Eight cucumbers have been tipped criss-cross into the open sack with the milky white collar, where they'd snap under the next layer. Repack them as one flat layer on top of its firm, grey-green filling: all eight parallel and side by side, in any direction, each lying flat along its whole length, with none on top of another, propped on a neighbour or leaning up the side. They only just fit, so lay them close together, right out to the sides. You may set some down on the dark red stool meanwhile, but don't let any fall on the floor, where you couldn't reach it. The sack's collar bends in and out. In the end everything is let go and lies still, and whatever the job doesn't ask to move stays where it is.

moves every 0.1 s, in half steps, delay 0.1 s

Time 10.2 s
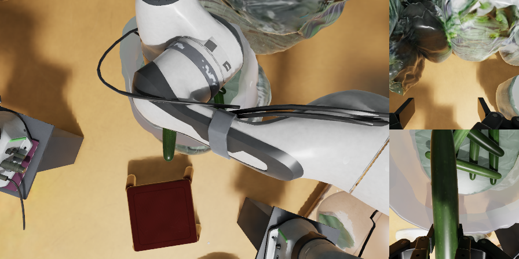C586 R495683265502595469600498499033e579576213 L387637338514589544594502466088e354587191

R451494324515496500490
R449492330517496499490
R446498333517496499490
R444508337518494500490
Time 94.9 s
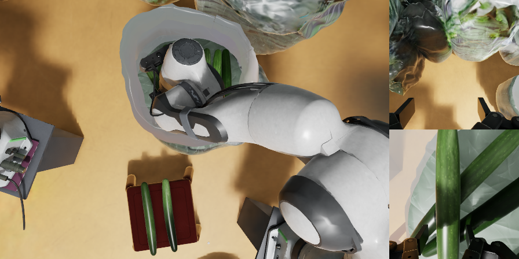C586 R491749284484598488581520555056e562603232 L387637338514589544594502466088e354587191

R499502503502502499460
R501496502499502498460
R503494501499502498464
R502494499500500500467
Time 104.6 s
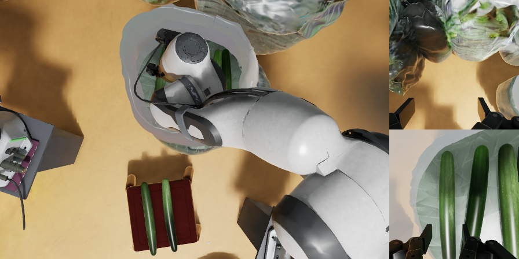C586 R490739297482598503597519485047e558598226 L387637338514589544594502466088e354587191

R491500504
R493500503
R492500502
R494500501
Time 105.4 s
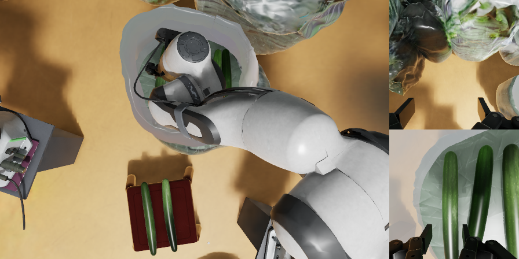C586 R489739297479598503597521485047e558599227 L387637338514589544594502466088e354587191

hold
R500510504
R498522510
R495548518
R489572525
R487580524
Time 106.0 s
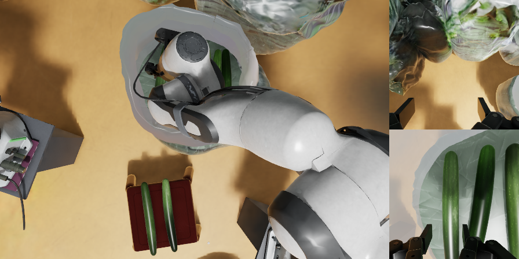C586 R488741298479598503597521485047e557601228 L387637338514589544594502466088e354587191

R486580522
R488566517
R491552513
R493538512
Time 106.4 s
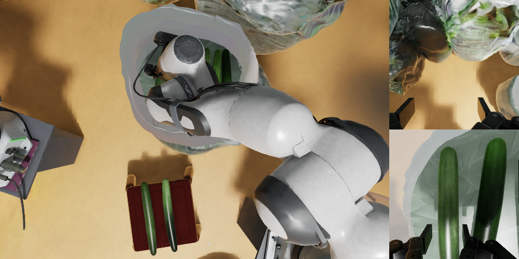C586 R487752299479598502597521485047e555610231 L387637338514589544594502466088e354587191

R496528511
R499516512
R502508510
R504504509
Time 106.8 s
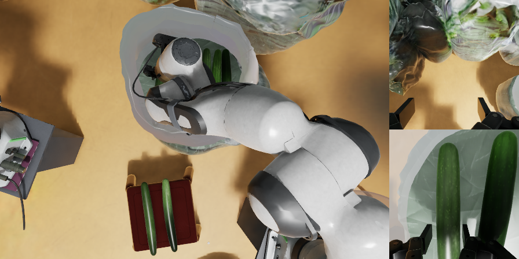C586 R485757300479598502596521485047e553614232 L387637338514589544594502466088e354587191

R505502506
R504500505
R504500505
R504500505501500497460
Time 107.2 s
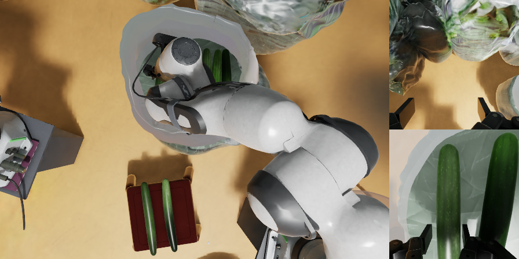C586 R485757300479598503597521485047e553614233 L387637338514589544594502466088e354587191

R504500503499500498460
R503500501500500500460
R502502499500500500465
R502502499500500500468
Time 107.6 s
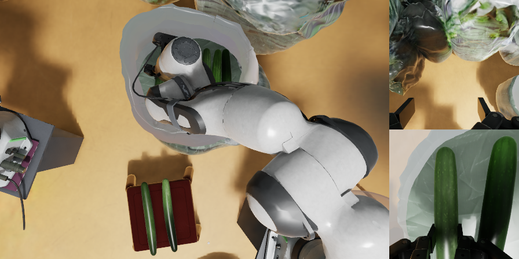C586 R486757301479598503597521485031e553614232 L387637338514589544594502466088e354587191

R502500499500500500468
R502500499500500500468
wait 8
R502494499
R502486499
R502476499
R502466499
R494464496499496503490
R486462493498492505490
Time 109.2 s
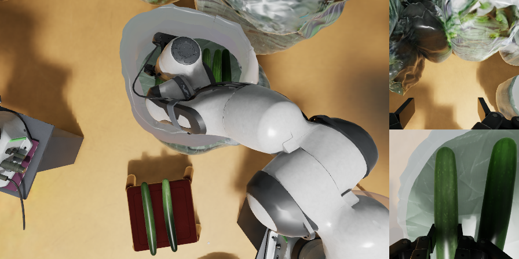C586 R486757301479598503597521486031e553614233 L387637338514589544594502466088e354587191

R477464489498486510490
R472468487499482512490
R472472487499482512490
R473476489501482511490
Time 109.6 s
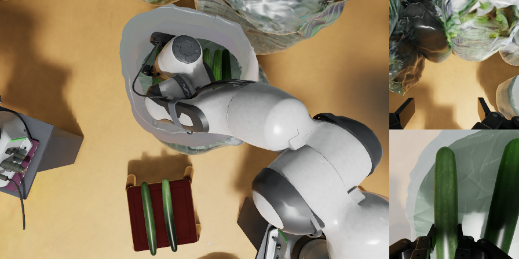C586 R482754300475597502596525491031e555614234 L387637338514589544594502466088e354587191

R478490490500484509490
R483500492501488506490
R487508495501492506490
R488512499502496504490
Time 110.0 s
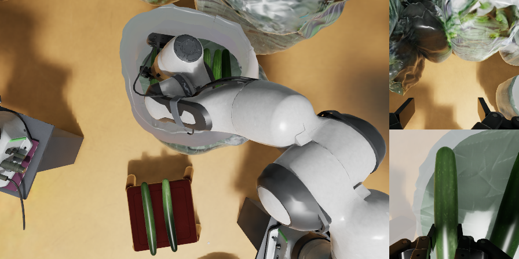C586 R481755299472596500596528496031e557614235 L387637338514589544594502466088e354587191

R487504501
R486498504
R486490507
R486490507
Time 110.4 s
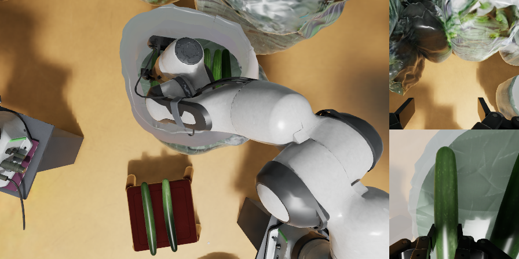C586 R481757298472596500596528497031e557616235 L387637338514589544594502466088e354587191

R486490507
R486490507
R487490506
R491494504
R496496502
hold
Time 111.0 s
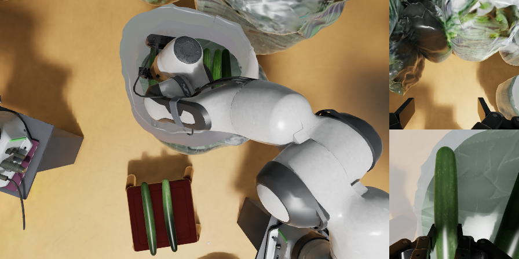C586 R479755299471596501596529498031e557616235 L387637338514589544594502466088e354587191

hold
hold
R501500497498500501516
R499500498498500501516
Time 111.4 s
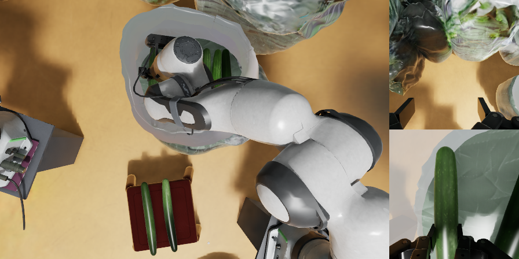C586 R479756299471596501596529498031e557616235 L387637338514589544594502466088e354587191

R499500498498500501516
R501500497498500501510
R503502496
R505504496
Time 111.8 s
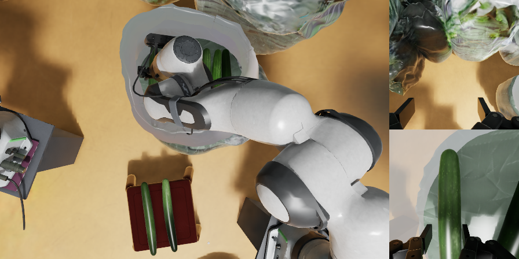C586 R479755300470596501596530498047e557616235 L387637338514589544594502466088e354587191

R505504496
R505504496
R505504496
R503502496
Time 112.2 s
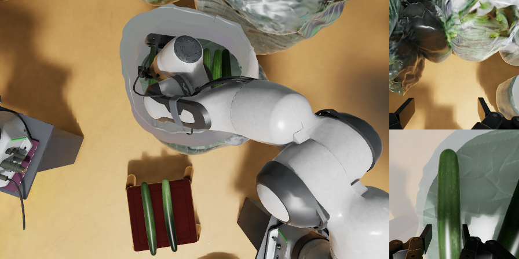C586 R479755300470596501596530498047e557616235 L387637338514589544594502466088e354587191

R502500495
R505488496
R507476497
R518458496
R530440493
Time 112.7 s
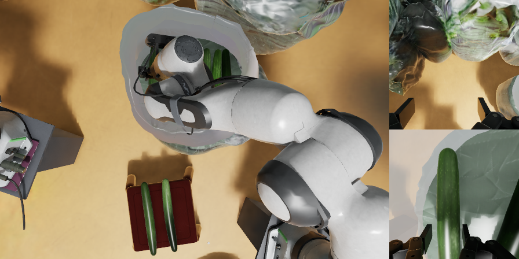C586 R479755300470595500595530498047e558615235 L387637338514589544594502466088e354587191

R557418485498504496500
R580402474497508495500
R602410463493518490500
R615424453490528487500
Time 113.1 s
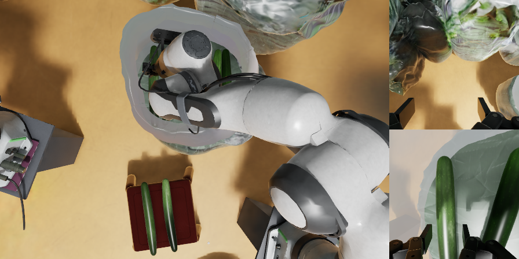C586 R485747300470595501595530496047e561608234 L387637338514589544594502466088e354587191

R609448449487532486500
R599466452489534485500
R574478461491528486500
R554482470495524489500
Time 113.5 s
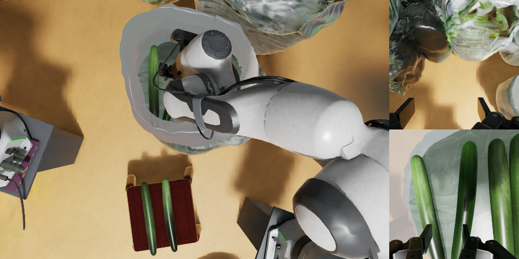C586 R499741295475597498595525481047e566597230 L387637338514589544594502466088e354587191

R535484481496516491500
R521484488499512494500
R514484493500508496500
R511486495500506496500
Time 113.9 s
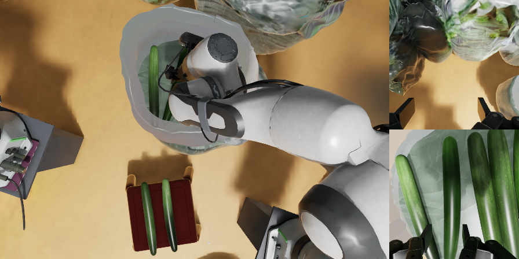C586 R502740293476597497594523476047e567595228 L387637338514589544594502466088e354587191

R511486495502506495500
R509486496502506495500
R509486496500506496500
R505488497
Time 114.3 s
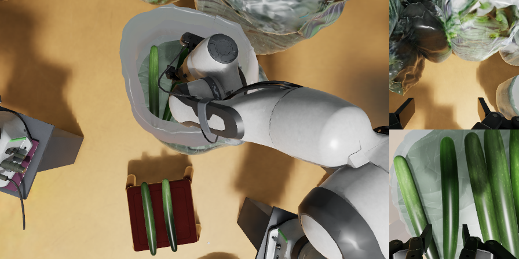C586 R503740293477597498594522475047e566594227 L387637338514589544594502466088e354587191

R504494498
hold
R503504501
R500506500
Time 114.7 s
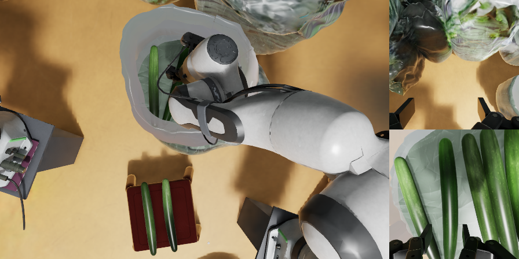C586 R503738292478598498594521473047e566592226 L387637338514589544594502466088e354587191

R498504501
R498504501
R496504502
R497504504
R497504504
R497504504
R497504504
R493518499500500500510
R488532497500500500510
R478560495501500502508
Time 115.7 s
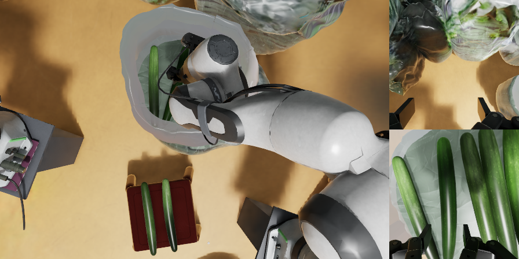C586 R504739291479598497594520473057e565594227 L387637338514589544594502466088e354587191

R469586499
R468590506
R468588511505502502500
R475570516505502502500
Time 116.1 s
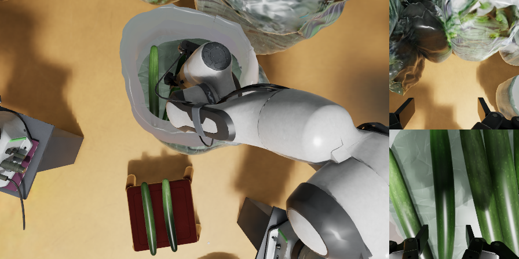C586 R501749289479598496594519473057e563599229 L387637338514589544594502466088e354587191

R480554518507502501500
R486532522507502501500
R490516520507502501500
R491506519507502501500
